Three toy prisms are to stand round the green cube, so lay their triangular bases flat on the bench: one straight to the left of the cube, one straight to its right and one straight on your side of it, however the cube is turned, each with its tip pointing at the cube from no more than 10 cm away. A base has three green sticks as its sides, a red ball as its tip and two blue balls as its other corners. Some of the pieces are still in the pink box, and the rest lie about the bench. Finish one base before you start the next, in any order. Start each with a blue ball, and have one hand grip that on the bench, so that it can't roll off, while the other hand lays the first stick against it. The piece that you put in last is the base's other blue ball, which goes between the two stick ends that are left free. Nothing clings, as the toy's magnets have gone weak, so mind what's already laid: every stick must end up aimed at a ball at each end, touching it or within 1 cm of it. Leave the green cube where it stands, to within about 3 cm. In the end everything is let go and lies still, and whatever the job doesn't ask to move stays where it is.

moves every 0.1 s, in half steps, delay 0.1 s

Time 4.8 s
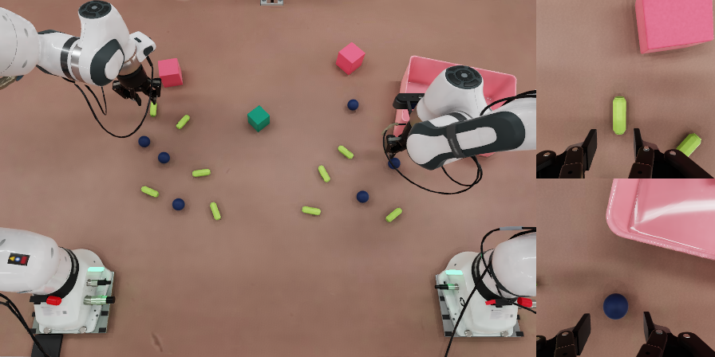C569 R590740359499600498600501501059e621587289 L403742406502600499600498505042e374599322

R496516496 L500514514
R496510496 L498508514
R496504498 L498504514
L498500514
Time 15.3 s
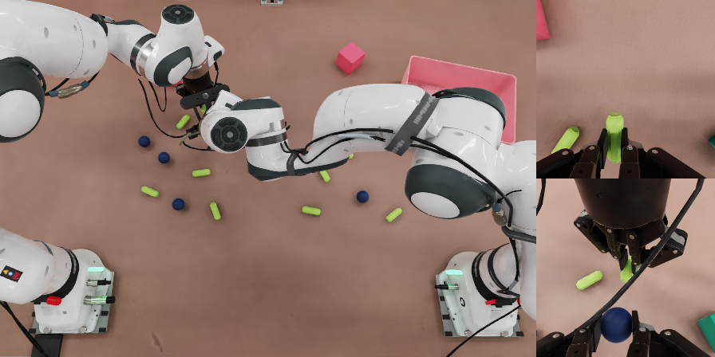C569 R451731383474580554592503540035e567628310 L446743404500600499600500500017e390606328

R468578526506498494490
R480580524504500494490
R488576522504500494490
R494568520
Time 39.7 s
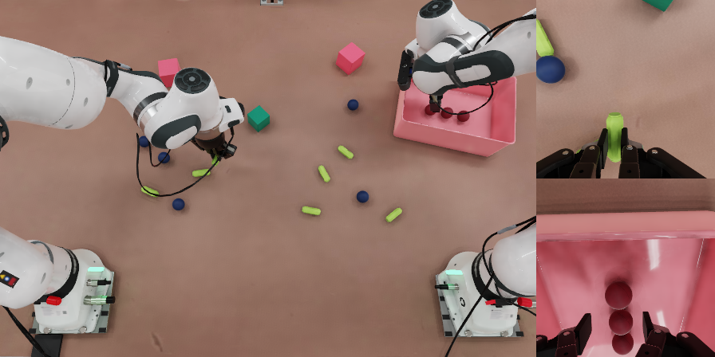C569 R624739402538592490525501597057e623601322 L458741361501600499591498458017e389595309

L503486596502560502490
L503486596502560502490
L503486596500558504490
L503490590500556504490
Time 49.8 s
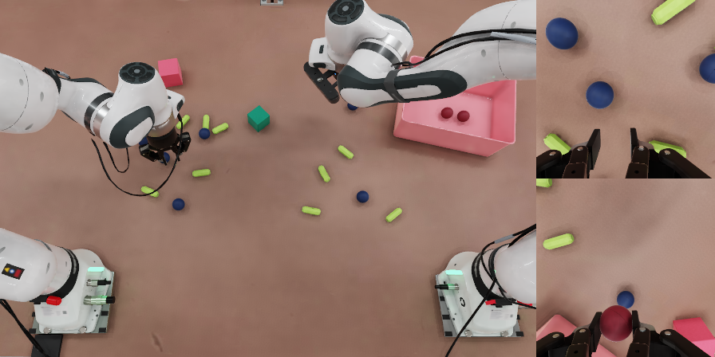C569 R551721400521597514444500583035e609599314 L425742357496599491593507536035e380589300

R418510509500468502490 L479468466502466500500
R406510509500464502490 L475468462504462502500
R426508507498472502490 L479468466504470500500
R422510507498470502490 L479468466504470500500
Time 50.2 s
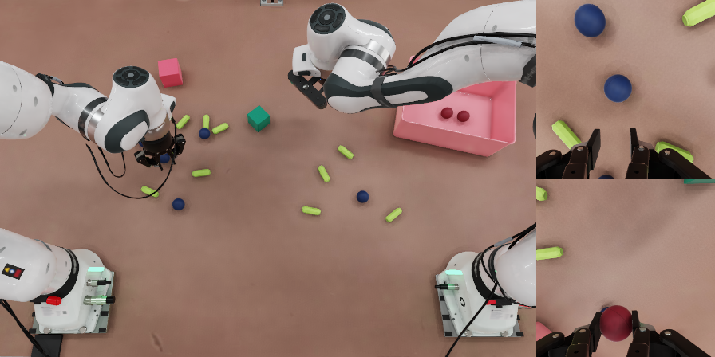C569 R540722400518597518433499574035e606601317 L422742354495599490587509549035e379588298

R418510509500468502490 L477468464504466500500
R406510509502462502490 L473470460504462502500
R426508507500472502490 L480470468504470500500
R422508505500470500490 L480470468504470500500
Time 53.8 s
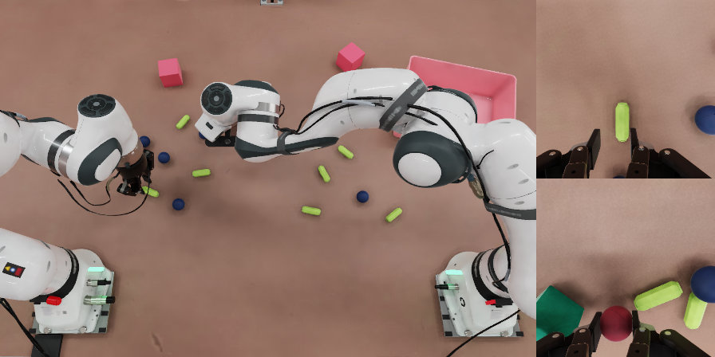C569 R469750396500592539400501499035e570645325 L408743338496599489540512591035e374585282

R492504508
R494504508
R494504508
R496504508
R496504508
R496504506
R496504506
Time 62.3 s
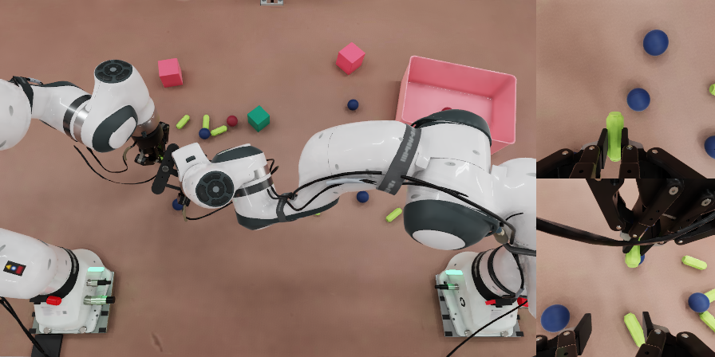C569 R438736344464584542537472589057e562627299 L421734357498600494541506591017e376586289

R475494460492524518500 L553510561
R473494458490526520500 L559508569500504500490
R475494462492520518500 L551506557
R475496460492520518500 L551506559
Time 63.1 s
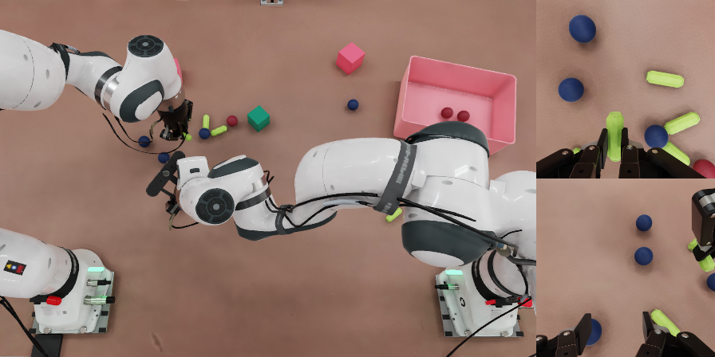C569 R434735336460581542559488580057e561627293 L435737377499600497544503590017e381592309

R475508462492518516500 L555502561500504500490
R473512462492518516500 L561502567
R475512466494514514500 L555500555
R476522470496512510500 L557506555500504502490
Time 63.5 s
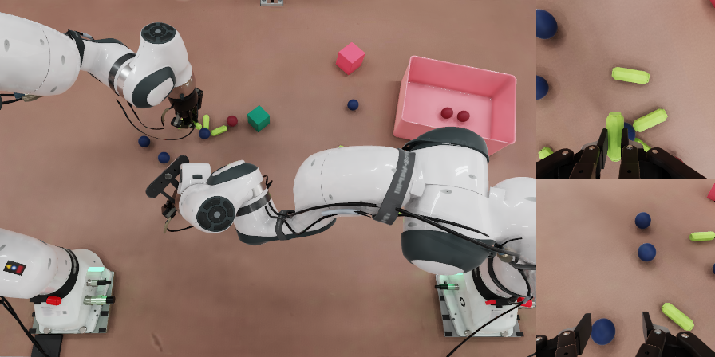C569 R433735333458580542566495575057e560627290 L441739387501600498544502590017e383597317

R476530474498508510500 L561508559502504502490
R474536476498506508500 L561510559502504502490
R474532478500504508500 L561516557
R474522480 L557522551502504504490
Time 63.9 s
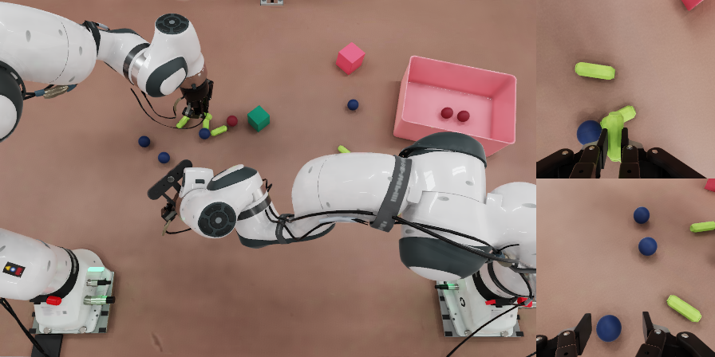C569 R433738331458580542570499572057e559628289 L448741396501600499545500589017e387603324

R472514482 L547518535
R472508484 L538522519
R472506484 L530522510
R472506484 L524514504
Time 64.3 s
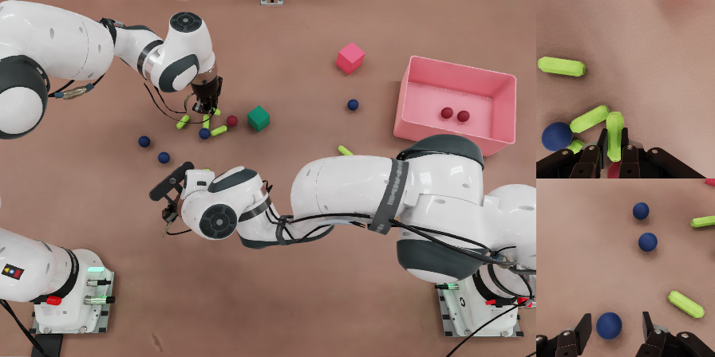C569 R433739331458580542571500571057e558629288 L452747402501600500546500589017e390609330

R474506486 L522510500
R478506492 L522506496
R486504500 L522502496
R492502504 L524502494
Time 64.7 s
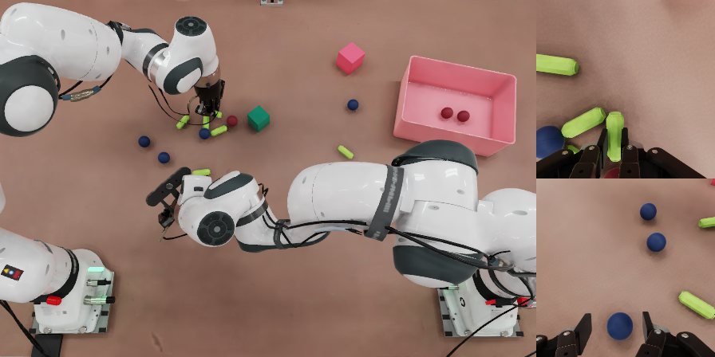C569 R430740328456579543570501571057e557631287 L453751402500600499546501589017e392611332

R498498506 L526502496
R502496504 L524498496
R504496502 L524496498
R506498500 L524496498
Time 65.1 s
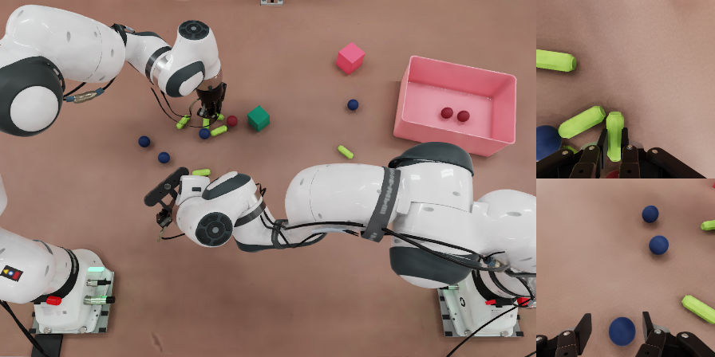C569 R429740329455578543570501571057e557633287 L454753401500600499546501589017e393613333

R506498500 L522494498
R506498500 L522494498
R506498500 L522494498
R506498500 L522494498
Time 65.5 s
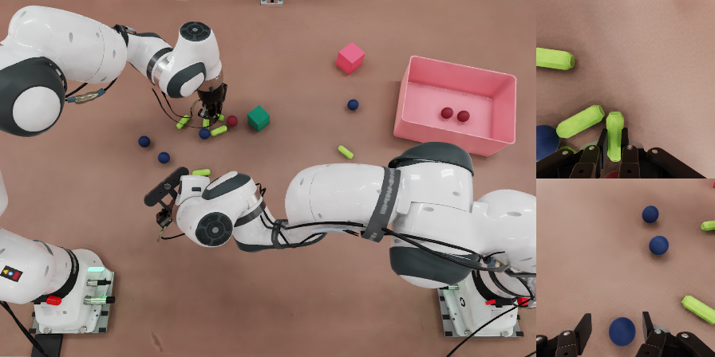C569 R429740329455578543570501571057e557633287 L455754401500600499546501589017e393613333

R506498500 L522494498
R506498500 L522494498
R506498500 L522494498
R506498498 L518494498
R506498498 L512494498
R506498498 L502494500
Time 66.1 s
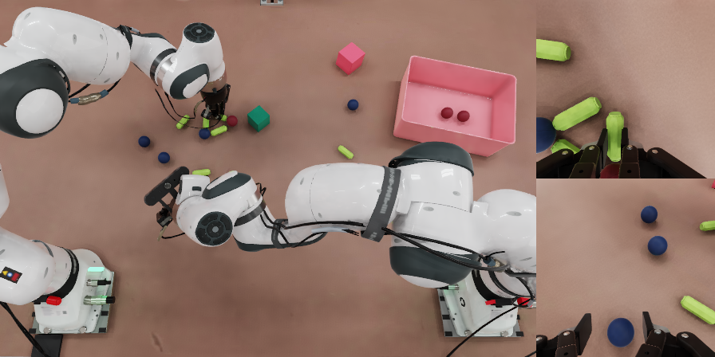C569 R429740329456578544570500571057e557633287 L457754401500600500547500588017e394613333

R504498496 L496494502
R504500498 L494496502
L494496500
L496496498
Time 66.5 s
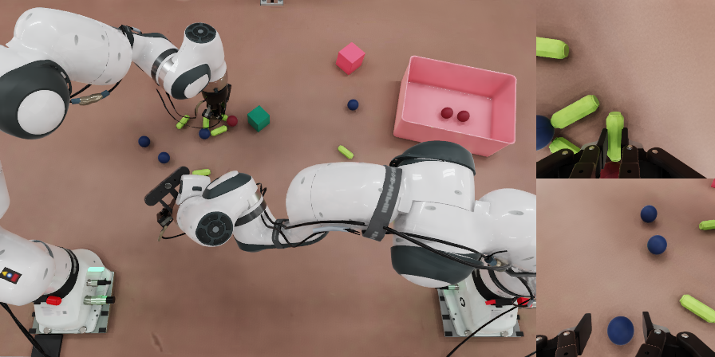C569 R429740329456579543570501571057e557632287 L457753401500600500547500588017e395613333

L498496498
L498496498
L498496498
L498496498
L498496498
L498496498
L498496498
L498496498
L498496496
L498496496
L500496496
L500496496
L498498496
L498500496
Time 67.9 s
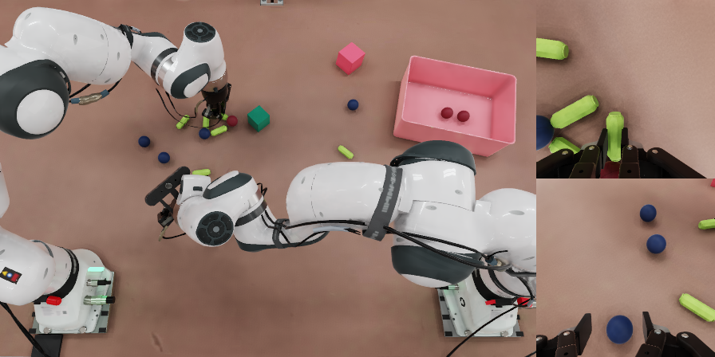C569 R430740329456579543571500571057e557632287 L458753402500600500547500588017e395613333

L496500496
L496500496
L496500496
L496500496
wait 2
L500502500
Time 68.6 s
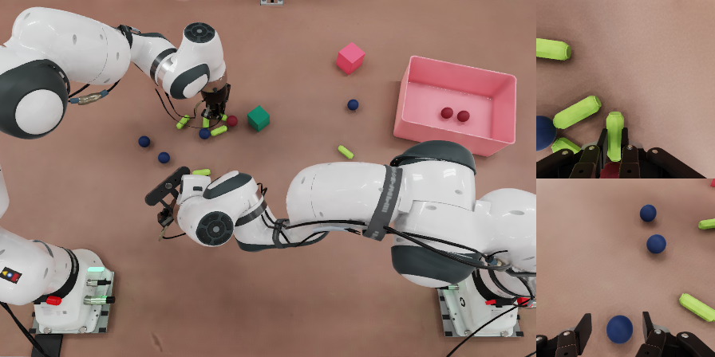C569 R430740329456579543571500571057e557632287 L457753401500600500547500588017e394613333

L500504500
L500508502
L500510502
L500510502
L502508502
L502508504
L502508504
L502508504500500498518
L502508504500500498518
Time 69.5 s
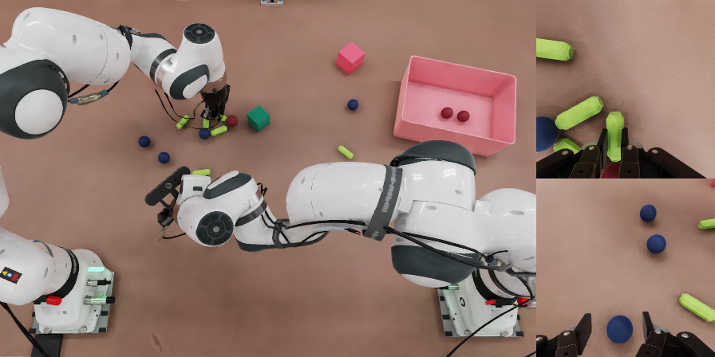C569 R430740329456579543571500571057e557632287 L457753401499600500547501588017e394613333

L504508504500500498518
L504506504500500498510
L506506504
L506506504
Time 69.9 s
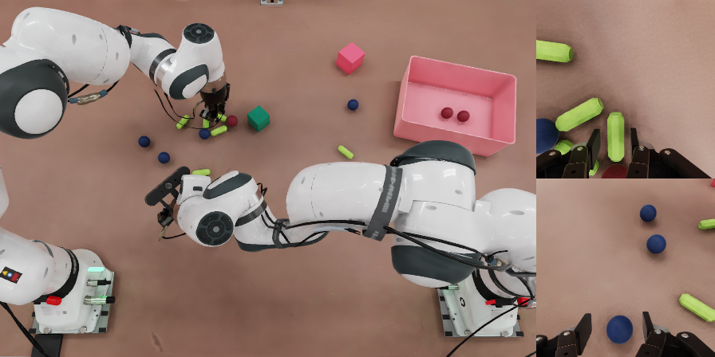C569 R430740329456579543570500571057e557632287 L456753401499600500547501588035e394613333

L506506504
L506506504
L504504504
L504502504
L504500504
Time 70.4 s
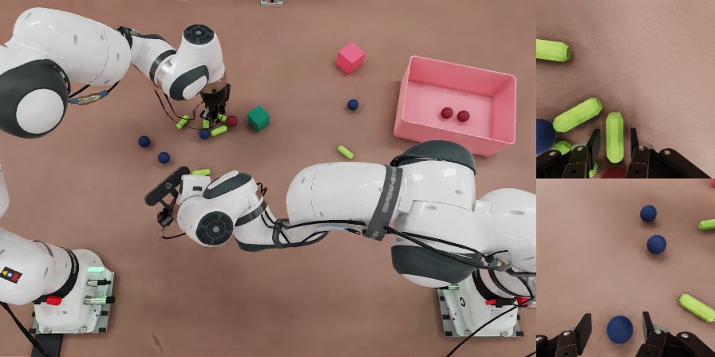C569 R430740329456579543570500571057e557632287 L457754401500600500547500588035e394613333

L504480502
L504462502
L502432498500510500500
L498404490498518502500
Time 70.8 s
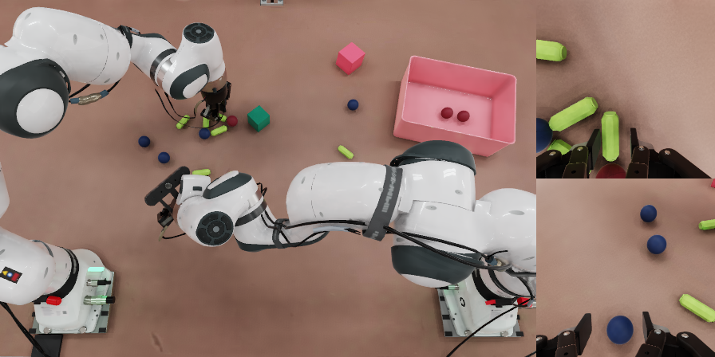C569 R430740329456579543570500571057e557632287 L458753402501600501548499588035e394613333

L492406482498532502500
L488416476498542504500
L486442470496548504500
L483468464496550504500
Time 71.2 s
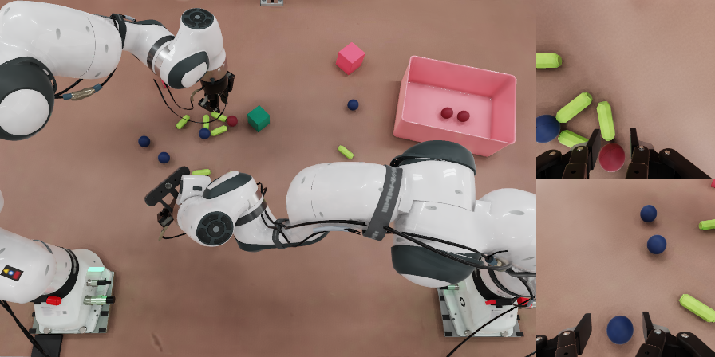C569 R430740329456579543570500571057e557632287 L459743403501600502562498578035e392609330

L483482464496552504500
L481488464498554504500
L480486468498554504500
L478484470500554504500
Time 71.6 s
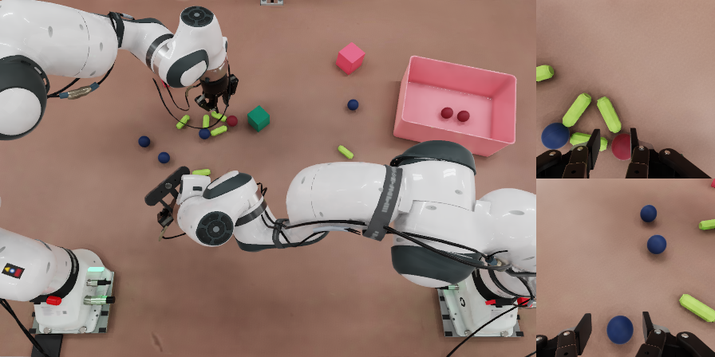C569 R430740329456579543570500571057e557632287 L460741401502600500581498559035e390608330

L478482472502554506500
L478482472502554506500
L478482472502556506500
L478480472502556506500
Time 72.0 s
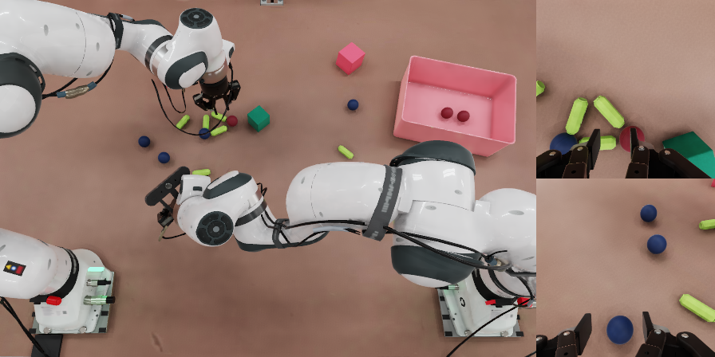C569 R429740329456579543570500571057e557632287 L460742399503600499594497534035e389608330

L476480472502556508500
L474480472502554508500
L474480472502554508500
L474480472502554508500
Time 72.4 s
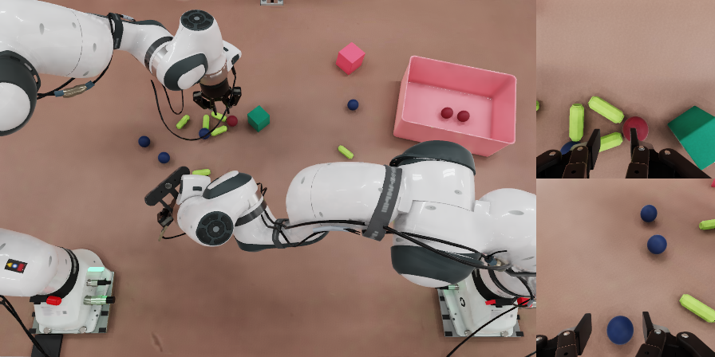C569 R429740329456579543570500571057e557632287 L460741397503600498600497506035e387608330

L474482472504556508500
L472482472504556508500
L472482472504556508500
L474482472502556506500
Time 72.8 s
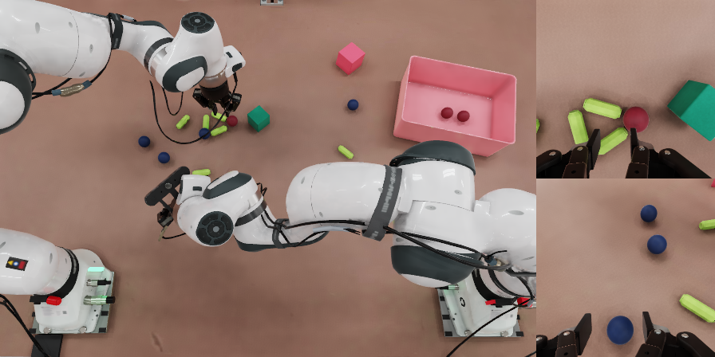C569 R429740329456579543570500571057e557632287 L460741395503600498597497478035e386607331

L474480474502554506500
L474482474504554506500
L472482474504554508500
L474482472504556508500
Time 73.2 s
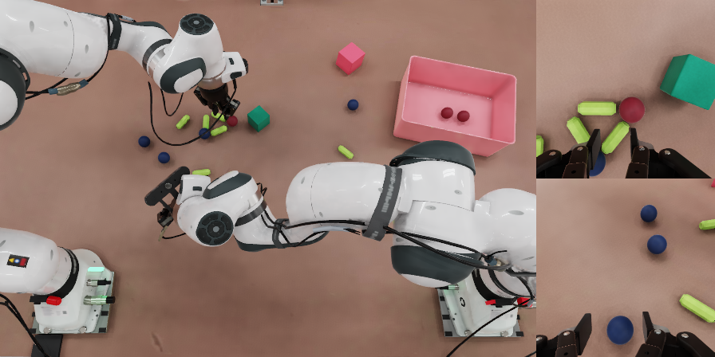C569 R429740329456579543570500571057e557632287 L460741394504600498587496452035e384607331

L474482472504556508500
L474482474504556508500
L472484474504556508500
L472486474504556508500
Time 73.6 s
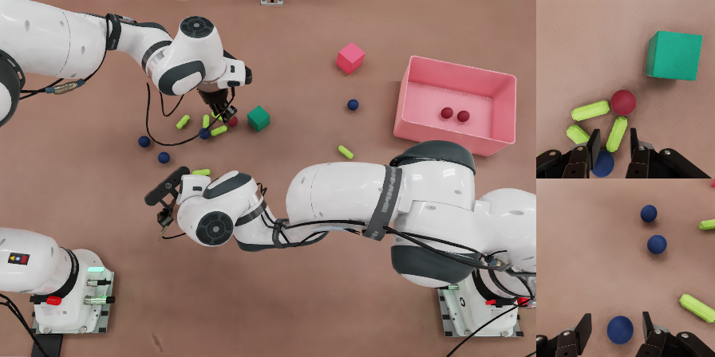C569 R429740329456579543570500571057e557632287 L460740392504600498570496429035e383607331

L472492476504552508500
L472498476504548508500
L474504480504534508500
L476508482504522508500
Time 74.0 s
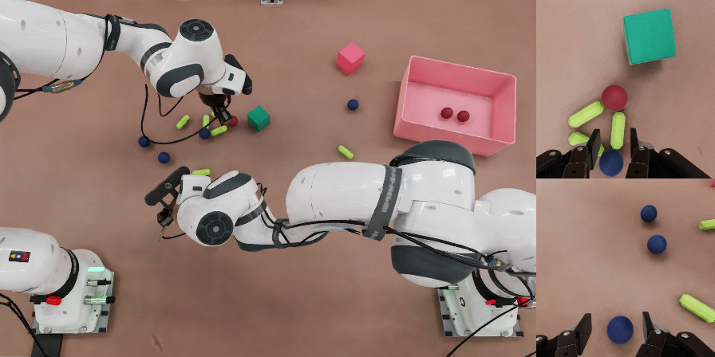C569 R429740329456579543570500571057e557632287 L460741390503600498550497413035e381606331

L480512486504514506500
L484514488504510506500
L486516490502508504500
L488512492502506504500
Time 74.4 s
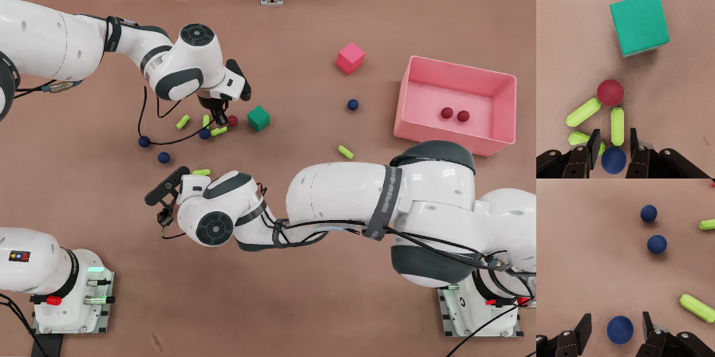C569 R429740329456579543570500571057e557632287 L458742389501600498543498410035e381606331

L490510494
L490508496
L490506496
L492506496
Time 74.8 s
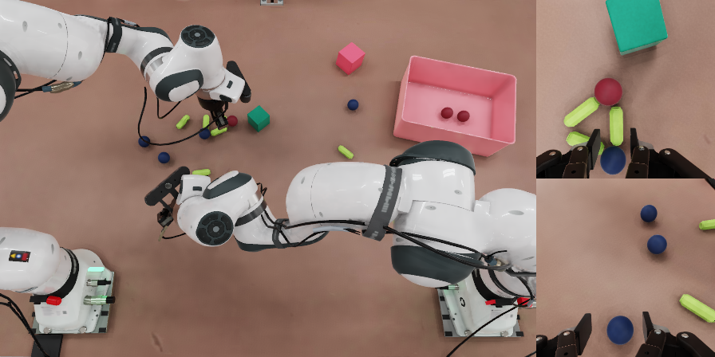C569 R429740329456579543570500571057e557632287 L458743389501600498542498409035e381607331

L492506496
L496504496
L498500498
hold
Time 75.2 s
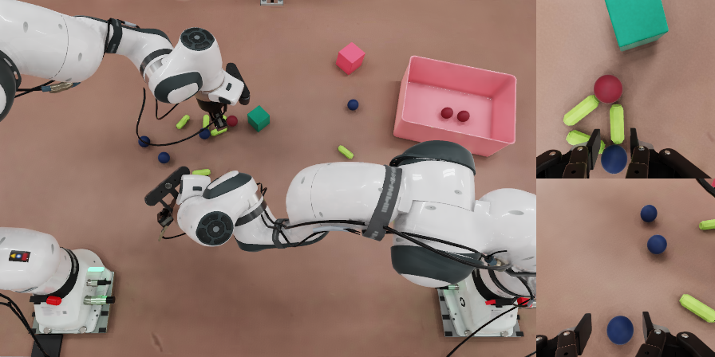C569 R429740329456579543570500571057e557632287 L457744388500600499541499409035e381607331

hold
hold
hold
L498496500
L498496502
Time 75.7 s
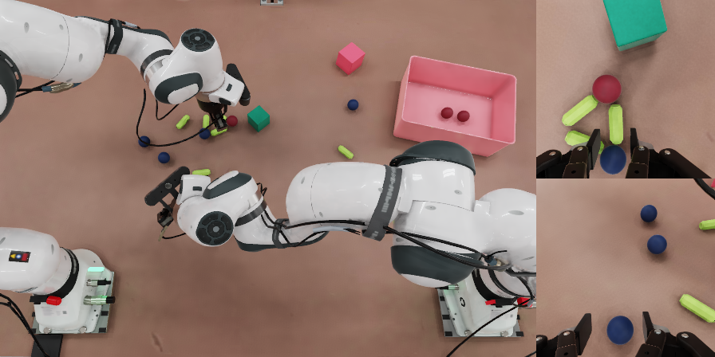C569 R429740329456579543570500571057e557632287 L457744388500600499541499409035e381607331

L498496502
L498496502
L498496502
L498496502
L498496502
L498496500
hold
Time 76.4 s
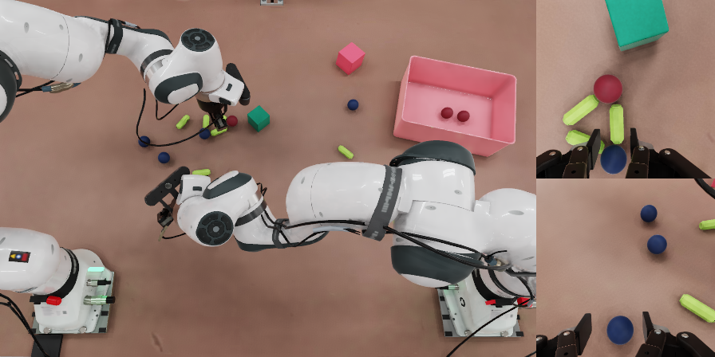C569 R429740329456579543570500571057e557632287 L457744388500600499541499409035e381607331

hold
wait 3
L498514498
L498528496500498500500
L498540496
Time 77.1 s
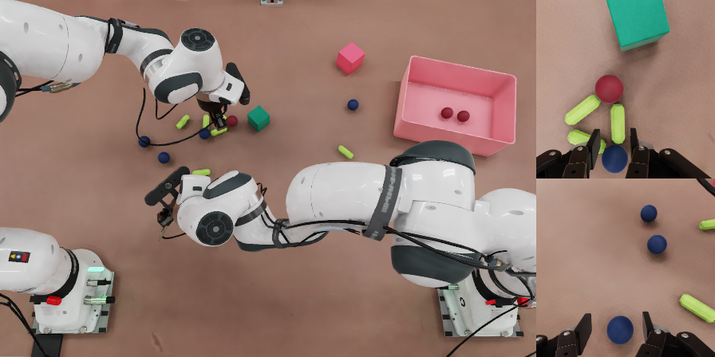C569 R429740329456579543570500571057e557632287 L457744388499600500541500409035e382606331

L502548496500496498500
L508548496
L512548498
L514544500
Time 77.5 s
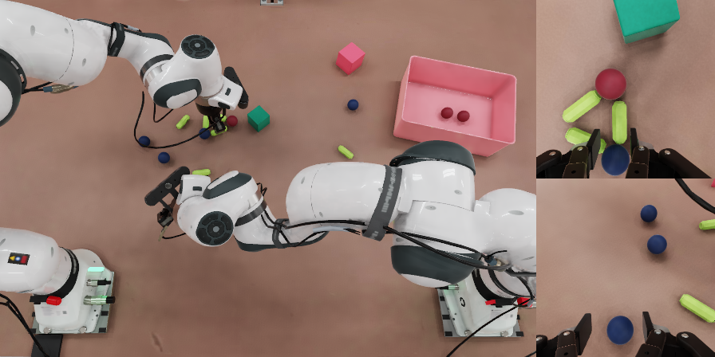C569 R429740329456579543570500571057e557632287 L455748388498600501543502410035e383607331

L514540500496500496500
L514536502
L514534502
L516528504
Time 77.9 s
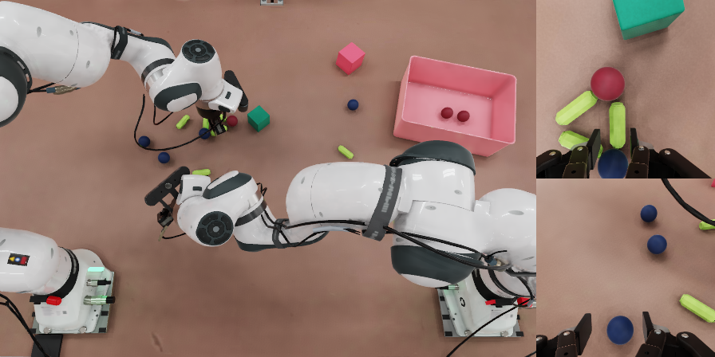C569 R429740329456579543570500571057e557632287 L454751388498600501543502410035e383608332

L516524504
L518522504
L518520504
L516520504
L516520504
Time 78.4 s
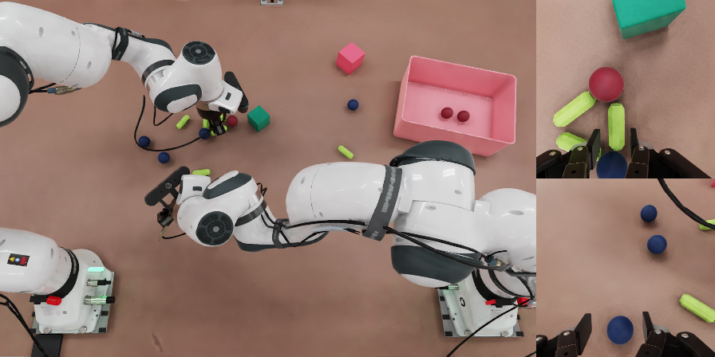C569 R429740329456579543570500571057e557632287 L455752387498600501543501410035e384609333

L512516504498500496465
L508510504498500498465
L504502504498500500466
L500496502500500500483
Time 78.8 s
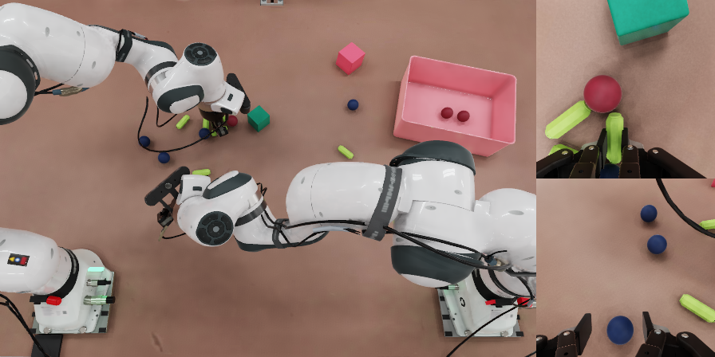C569 R429740329456579543570500571057e557632287 L457754388500600500543500410017e384612335

L498496498500500500483
L496496496500500502483
L496496496
L496496496
L496496496
L496496496
L496492496
L496486498
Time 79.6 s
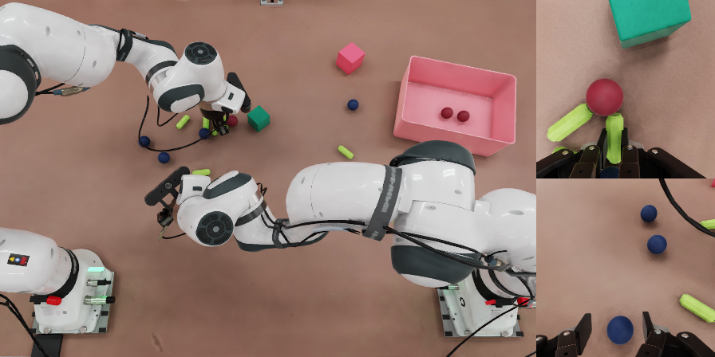C569 R429740329456579543570500571057e557632287 L457754388500600500543500410017e384612336

L496486502500496500490
L494486506
L492486508500494500490
L492486510500494500490
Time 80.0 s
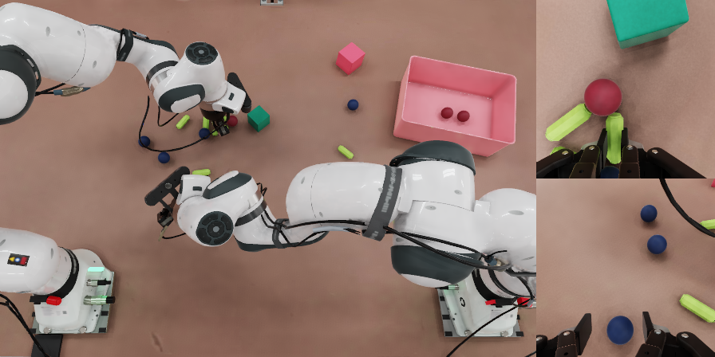C569 R429740329456579543570500571057e557632287 L457754388500600499543500410017e384612336

L492486510500494500490
L492488508
L494490506
L494492506
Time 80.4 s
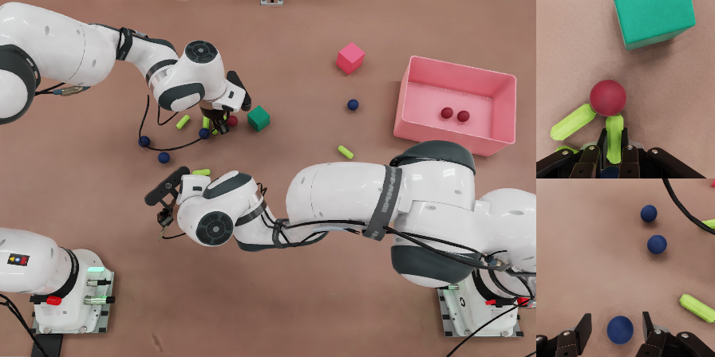C569 R429740329456579543570500571057e557632287 L457754389500600500545500411017e384612336

L494492506
L494494504
L494494504
L494494504
L494494504
L496494502
L496494500
L498496498
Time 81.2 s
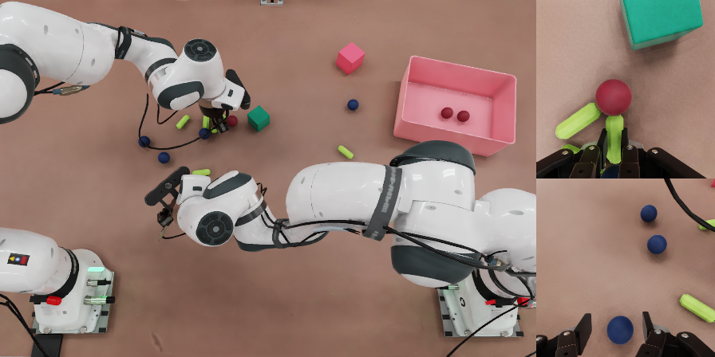C569 R429740329456579543570500571057e557632287 L457754390500600500546500411017e384612336

L500496496
L500496496
L500496496
L498498496
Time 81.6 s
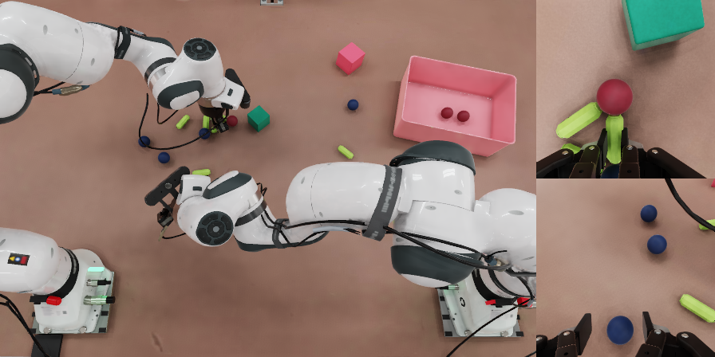C569 R429740329456579543570500571057e557632287 L456753390500600500547500411017e383612336

L498498496
L500500496
L500500496
L500500496
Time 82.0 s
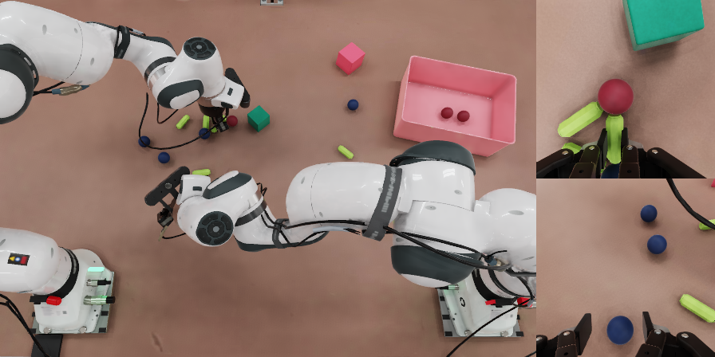C569 R429740329456579543570500571057e557632287 L456753390500600500547500412017e383612336

hold
hold
hold
hold
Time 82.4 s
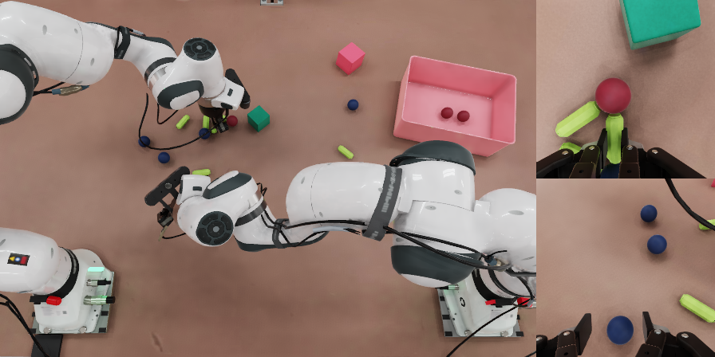C569 R429740329456579543570500571057e557632287 L456753390500600499546499411017e384611335

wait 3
L500506500
L498508500
L500512500
L500514502
L502512502
L504510504
L506510504
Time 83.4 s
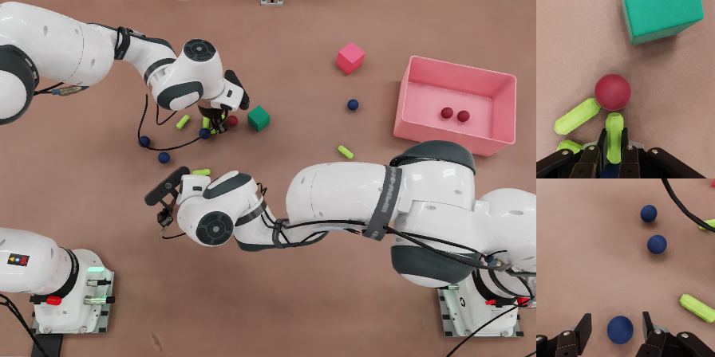C569 R429740329456579543570500571057e557632287 L455754389499600499546500411017e384611335

L506508504
L506508504500498498518
L506508504500498498518
L506508504500498498518
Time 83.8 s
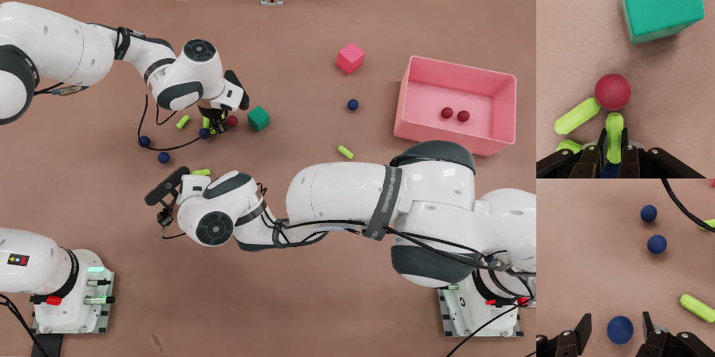C569 R429740329456579543570500571057e557632287 L455754389499600499546500411021e384611335

L508508504500498498510
L508508502
L508508502
L506508502
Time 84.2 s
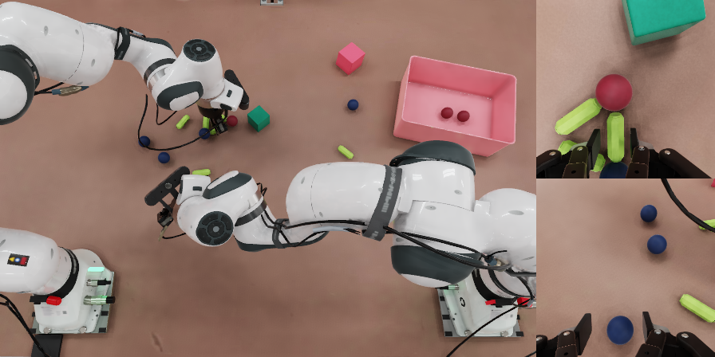C569 R429740329456579543570500571057e557632287 L456754390499600499546500411035e384611335

L506508502
L504506502
L504502504
L502500506
